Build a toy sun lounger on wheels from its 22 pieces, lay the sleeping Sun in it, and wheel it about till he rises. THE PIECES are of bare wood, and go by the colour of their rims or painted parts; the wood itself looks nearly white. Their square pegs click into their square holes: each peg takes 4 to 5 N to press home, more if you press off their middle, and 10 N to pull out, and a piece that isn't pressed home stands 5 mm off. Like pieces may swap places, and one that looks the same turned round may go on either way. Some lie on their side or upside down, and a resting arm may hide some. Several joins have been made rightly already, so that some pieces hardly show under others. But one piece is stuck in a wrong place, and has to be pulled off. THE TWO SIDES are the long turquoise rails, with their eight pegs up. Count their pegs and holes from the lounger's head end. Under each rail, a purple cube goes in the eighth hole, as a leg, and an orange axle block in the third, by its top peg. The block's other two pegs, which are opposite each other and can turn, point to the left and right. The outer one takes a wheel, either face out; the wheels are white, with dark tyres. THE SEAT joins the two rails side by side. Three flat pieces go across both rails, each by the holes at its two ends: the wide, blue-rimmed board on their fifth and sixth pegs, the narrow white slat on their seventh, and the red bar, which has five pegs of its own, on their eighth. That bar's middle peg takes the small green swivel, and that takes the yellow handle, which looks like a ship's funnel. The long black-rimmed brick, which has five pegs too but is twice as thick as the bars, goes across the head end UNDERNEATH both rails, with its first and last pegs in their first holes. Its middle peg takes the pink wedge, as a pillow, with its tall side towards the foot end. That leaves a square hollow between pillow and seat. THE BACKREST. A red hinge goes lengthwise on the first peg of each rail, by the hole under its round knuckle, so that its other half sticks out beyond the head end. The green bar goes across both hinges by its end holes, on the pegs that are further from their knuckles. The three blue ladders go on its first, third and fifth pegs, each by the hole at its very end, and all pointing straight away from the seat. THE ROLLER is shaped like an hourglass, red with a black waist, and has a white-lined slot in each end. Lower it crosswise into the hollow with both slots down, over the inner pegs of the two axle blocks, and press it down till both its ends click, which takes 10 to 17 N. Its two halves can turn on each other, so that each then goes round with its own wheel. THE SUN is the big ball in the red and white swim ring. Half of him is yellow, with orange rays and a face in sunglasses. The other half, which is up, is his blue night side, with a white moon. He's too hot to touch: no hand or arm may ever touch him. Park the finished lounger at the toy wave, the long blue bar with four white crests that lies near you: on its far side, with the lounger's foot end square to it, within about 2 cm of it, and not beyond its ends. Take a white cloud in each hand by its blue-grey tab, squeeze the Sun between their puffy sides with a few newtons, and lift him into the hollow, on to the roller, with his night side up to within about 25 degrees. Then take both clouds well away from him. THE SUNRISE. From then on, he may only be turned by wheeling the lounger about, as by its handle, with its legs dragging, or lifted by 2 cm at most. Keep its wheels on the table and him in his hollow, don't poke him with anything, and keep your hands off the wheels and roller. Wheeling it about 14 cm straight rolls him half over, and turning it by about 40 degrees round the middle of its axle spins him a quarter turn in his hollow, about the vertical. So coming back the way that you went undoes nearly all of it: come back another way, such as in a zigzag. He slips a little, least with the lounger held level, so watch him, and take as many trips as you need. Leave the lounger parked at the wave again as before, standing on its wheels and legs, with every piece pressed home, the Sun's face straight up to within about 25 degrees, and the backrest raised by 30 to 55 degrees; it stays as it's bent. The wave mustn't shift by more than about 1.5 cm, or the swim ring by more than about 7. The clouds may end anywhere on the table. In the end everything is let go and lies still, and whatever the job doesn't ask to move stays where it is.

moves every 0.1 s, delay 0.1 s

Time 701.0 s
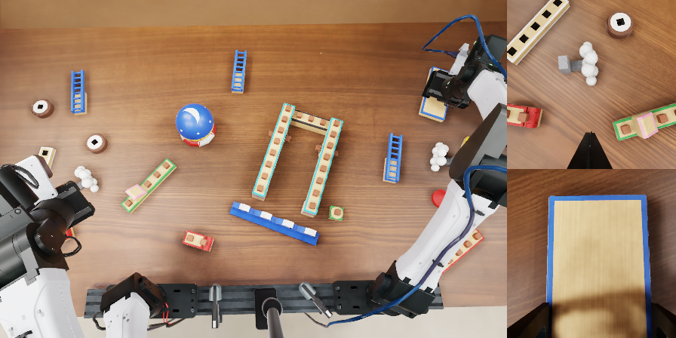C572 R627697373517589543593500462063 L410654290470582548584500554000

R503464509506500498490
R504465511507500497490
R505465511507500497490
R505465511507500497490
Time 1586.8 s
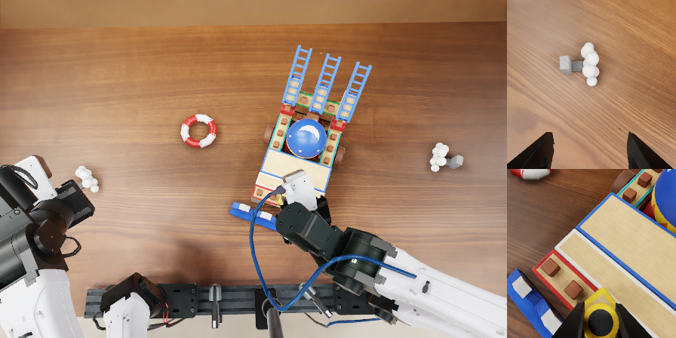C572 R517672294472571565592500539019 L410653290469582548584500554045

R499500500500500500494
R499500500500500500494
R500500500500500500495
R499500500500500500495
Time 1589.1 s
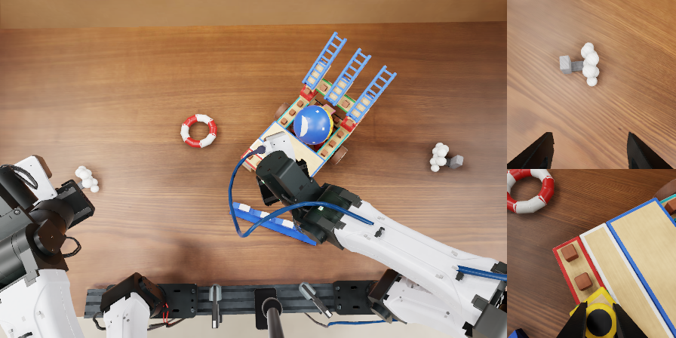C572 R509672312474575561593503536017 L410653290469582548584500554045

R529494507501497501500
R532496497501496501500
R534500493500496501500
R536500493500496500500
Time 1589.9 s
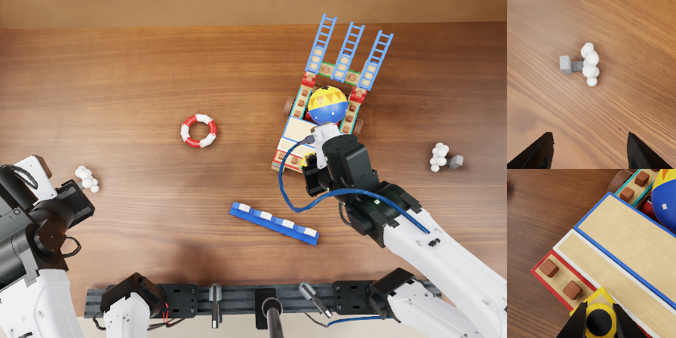C572 R532670316474574562594504535017 L410653290469582548584500554045

R517501498500495500500
R514500500500495500500
R514500501500496500500
R512500501501497500500
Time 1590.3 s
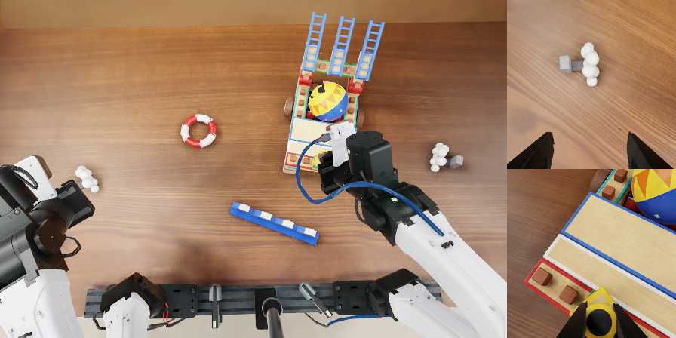C572 R538670317473574562593504536017 L410653290469582548584500554045

R508500500501497500500
R507500500500497500500
R507500501
R507500502
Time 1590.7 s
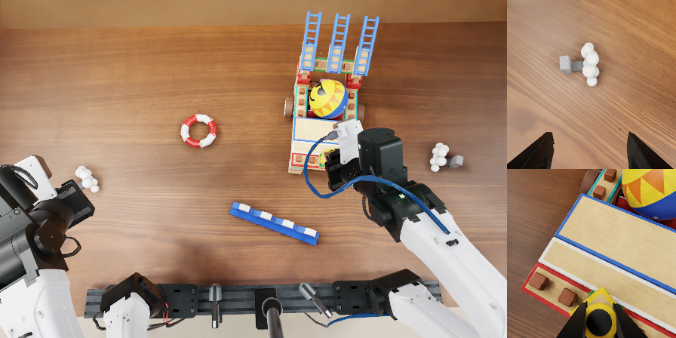C572 R541670318473574562593504537017 L410653290469582548584500554045

R507500504
R505500503
R503499503
R500497502
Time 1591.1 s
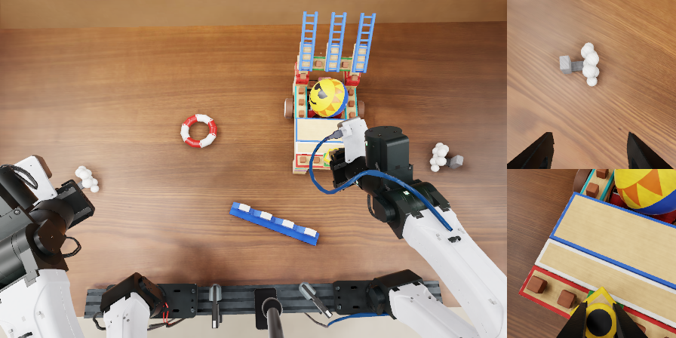C572 R544671318473575561593503537017 L410653290469582548584500554045

R500496502
R500496502
R499496502
R499496502
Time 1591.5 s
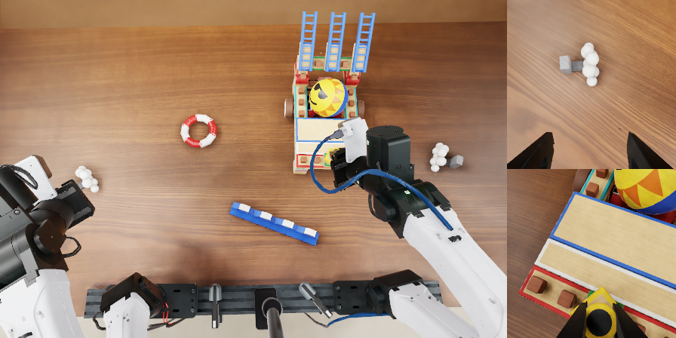C572 R544671319473575561593503538017 L410653290469582548584500554045

R499496502
R499496502
R499497501
R499498500
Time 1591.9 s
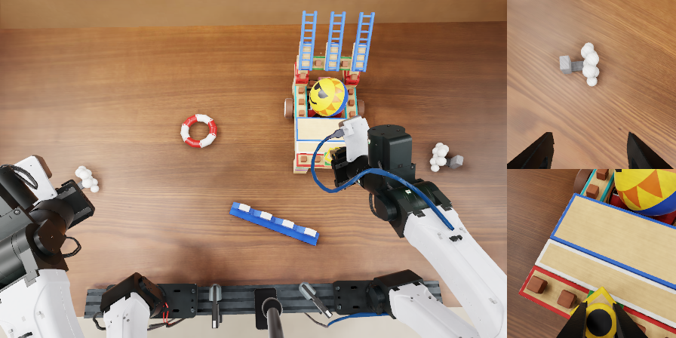C572 R544670319472574561592503538017 L410653290469582548584500554045

hold
hold
R500499507
R501499514
R501500525
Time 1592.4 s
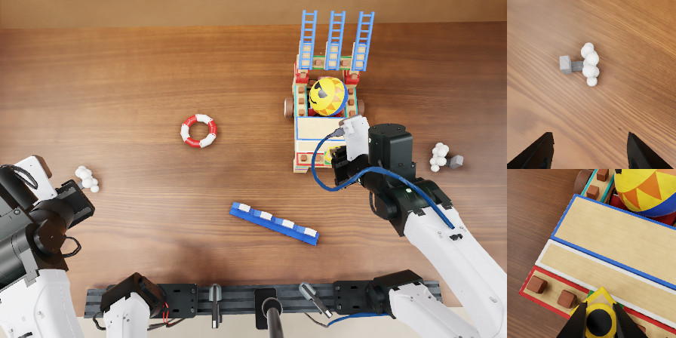C572 R544670320472574561592504538017 L410653290469582548584500554045

R501499533
R495498536502499500500
R490498536
R482499532
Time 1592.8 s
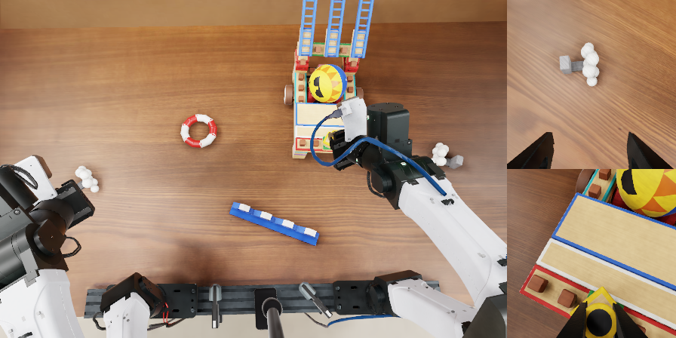C572 R544670330471574560592504538017 L410653290469582548584500554045

R477499529
R471499523
R467500519
R465500513
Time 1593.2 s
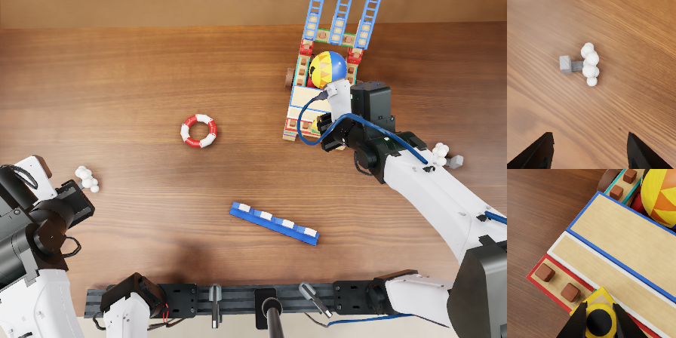C572 R537670340470574560591504541017 L410653290469582548584500554045

R466500509501503501500
R477500505501504501500
R481500502501505500500
R483500500501505500500
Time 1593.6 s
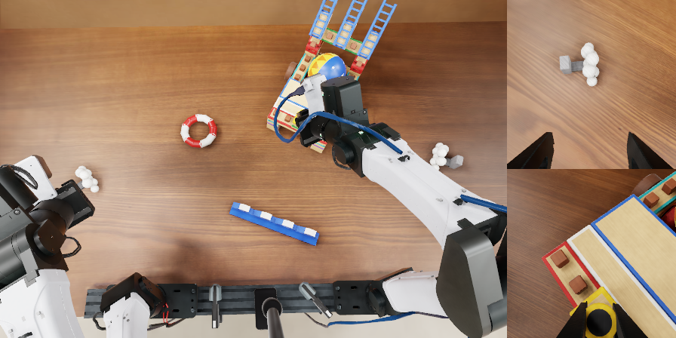C572 R527670342469574560591504542017 L410653290469582548584500554045

R482500498501504500500
R484499498500503501500
R488499500501504501500
R490499500501504501500
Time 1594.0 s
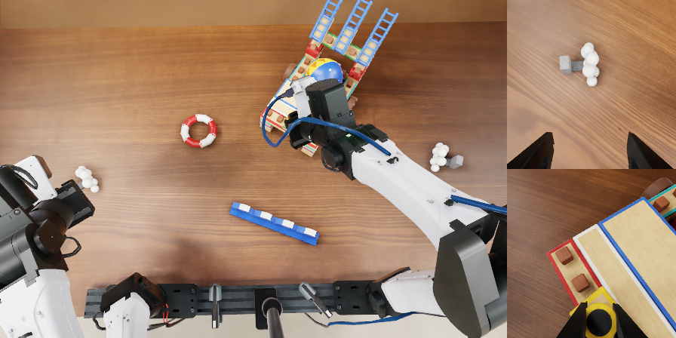C572 R521670341469574560591504542017 L410653290469582548584500554045

R491500498501503500500
R490500498
R489500497
R490500498501503501500
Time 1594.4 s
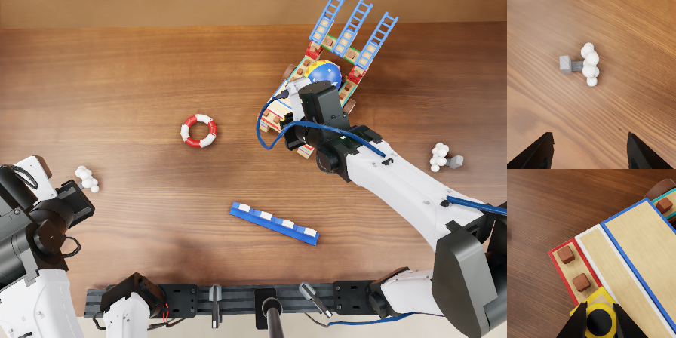C572 R519670340470574560591503541017 L410653290469582548584500554045

R493500499501503501500
R495500500501503500500
R497500501501503500500
R498500502
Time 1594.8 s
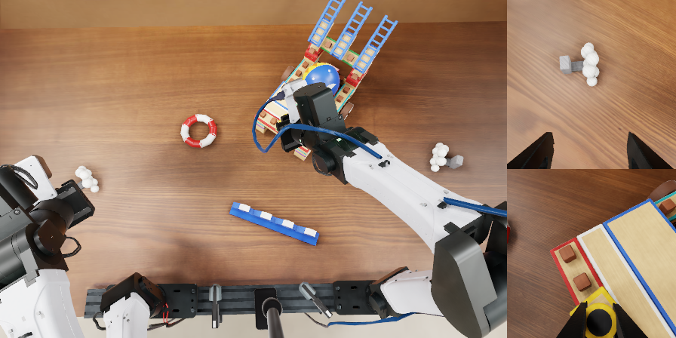C572 R517670339470574560591504541017 L410653290469582548584500554045

R498500502
R497500502
R498499502
hold
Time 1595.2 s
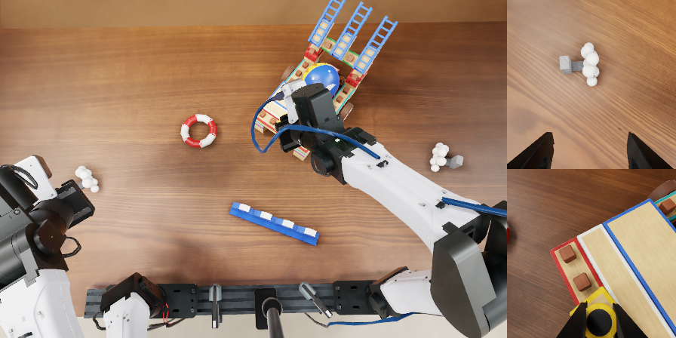C572 R517670339470574561591504540017 L410653290469582548584500554045

hold
hold
R497499495
R493499489
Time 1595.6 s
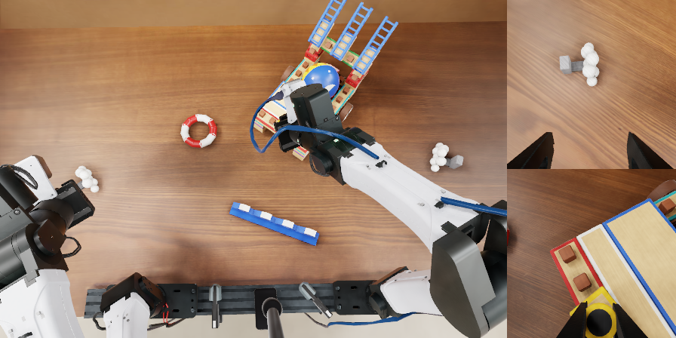C572 R517670339471574561592504539017 L410653290469582548584500554045

R489500478
R488500468
R495501460
R503500457
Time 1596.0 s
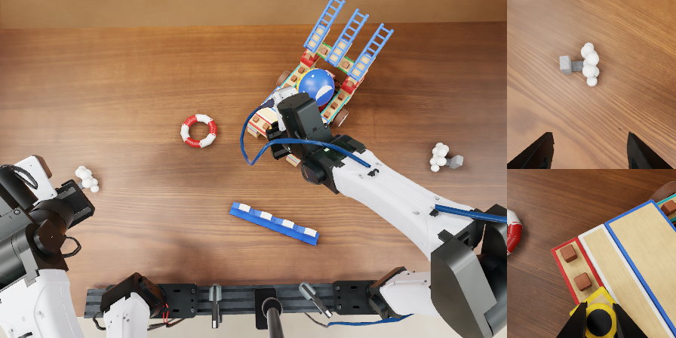C572 R512670334471574561592503540017 L410653290469582548584500554045

R513501459
R520502461
R525503462
R528505462
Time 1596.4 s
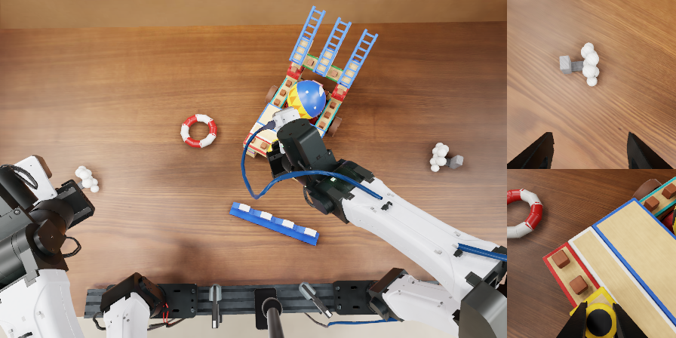C572 R513669322469573561591505540017 L410653290469582548584500554045

R528505463
R527506463499501498500
R524506463
R520506462
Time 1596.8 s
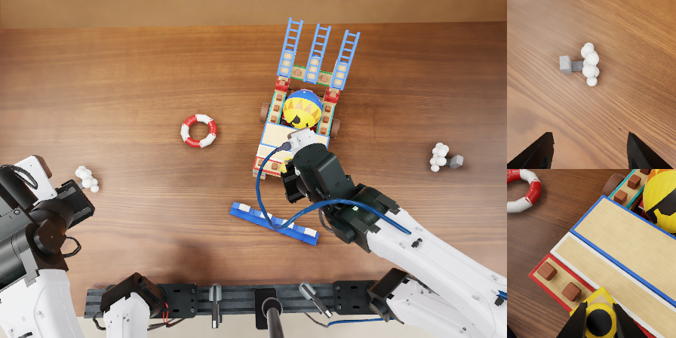C572 R519669311470573561592505540017 L410653290469582548584500554045

R510507462
R501508463
R502508476
R498508485499504499500
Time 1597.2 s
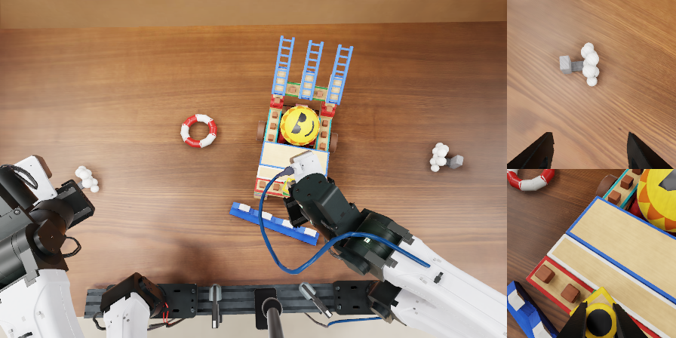C572 R518668299468573560591505542017 L410653290469582548584500554045

R497508491500504498500
R493508491500503498500
R496505494
R495501498
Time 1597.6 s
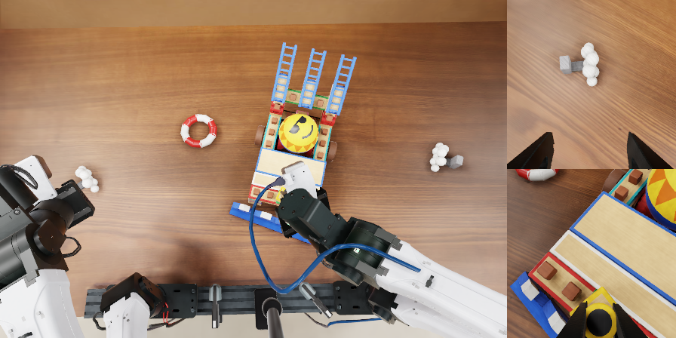C572 R515670295470574560591504541017 L410653290469582548584500554045

R494499499
R491499499
R493498499
R496499499
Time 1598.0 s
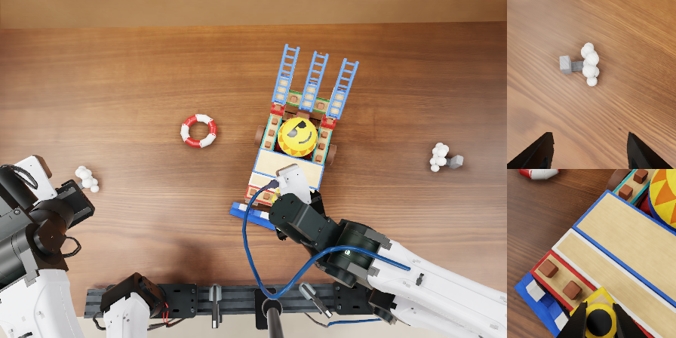C572 R513671295471574560592503540017 L410653290469582548584500554045

R499501498502501500500
R500502498503501499500
R501505497503501498500
R503506497504501498500
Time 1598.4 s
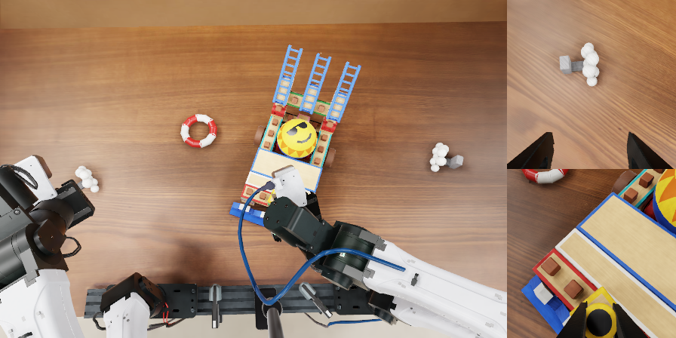C572 R511670294470573562592503540017 L410653290469582548584500554045

R504508497504501498500
R508509497503501497500
R511511498501502495500
R511510498501502496500
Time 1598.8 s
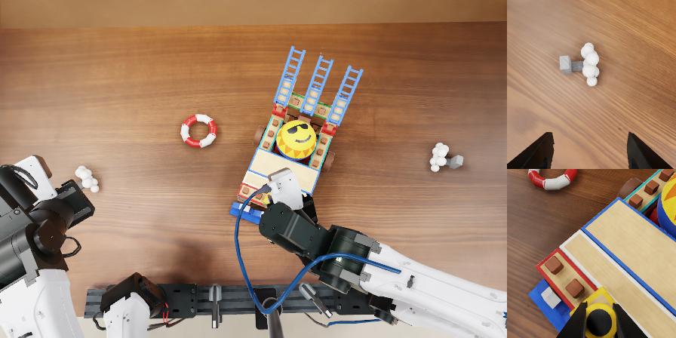C572 R509670294469570564591503540017 L410653290469582548584500554045

R511509499501502496500
R511509499501501496500
R511509499501501496500
R510507499501501496500
